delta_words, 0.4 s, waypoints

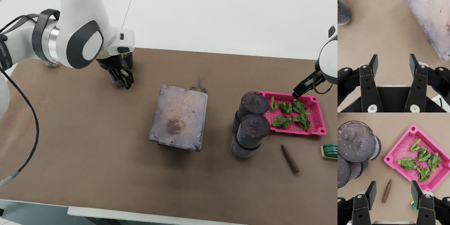R 408 588 463, -8 98 15, 84 -2 54, 56. L -160 622 530, 11 99 10, 72 -2 -69, 55. Camera 864, -1 84 55, 100 1 0

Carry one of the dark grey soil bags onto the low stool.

R left 34 down 32 near 50 tipaway 8 ccw 25 tipleft 9 open 1 L right 137 down 29 near 62 tipaway 7 cw 30 tipright 10 open 1
